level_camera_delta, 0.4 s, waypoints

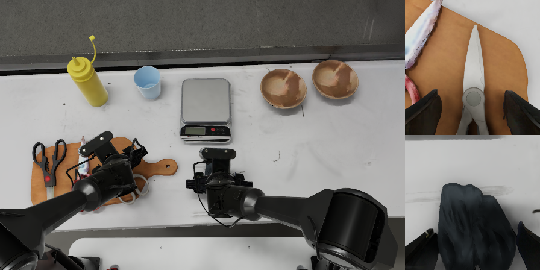R 31 846 230, 1 91 40, 100 0 -2, 74. L -235 812 265, -29 86 42, 82 0 57, 58. Camera 863, -1 92 39, 100 1 0

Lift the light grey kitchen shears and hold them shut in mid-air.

R498495500500486500459 L501519499499499500502
